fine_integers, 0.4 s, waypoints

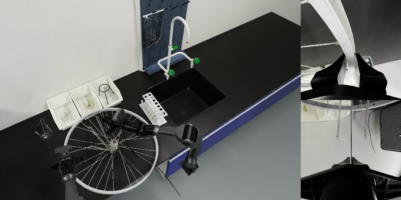R 403 23 297, 79 62 -3, -61 78 15, 3. L 377 304 133, 61 7 -79, 13 97 19, 14. Camera -236 142 1235, 51 -34 -79, -56 -83 0
40290,2290,29687,-4121,15812,6345,339,37724,30400,13282,2406,24803,1806,1438

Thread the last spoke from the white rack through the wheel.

40556,3225,23881,-4341,15969,6322,0,37730,30384,13306,2409,24796,1803,912
